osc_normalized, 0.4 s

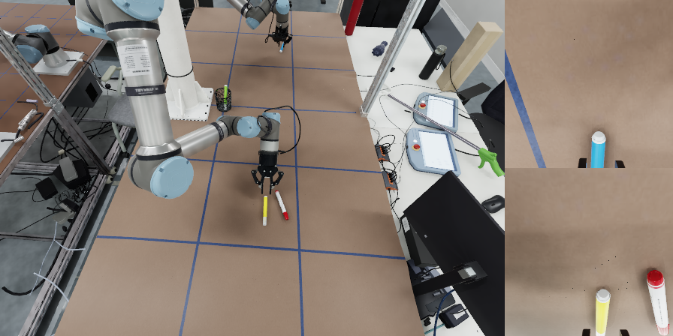R 454 -579 59, 0 -69 -73, 100 -1 0, 31. L 523 569 51, 7 33 -94, -98 19 0, 31. Camera 420 -1129 1010, -3 57 -82, 100 6 1

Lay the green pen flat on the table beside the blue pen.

[-0.001, 0.000, 0.002, 0.000, 0.000, 0.000, 0.31, -0.001, -0.020, -0.002, 0.000, 0.000, 0.000, 0.31]
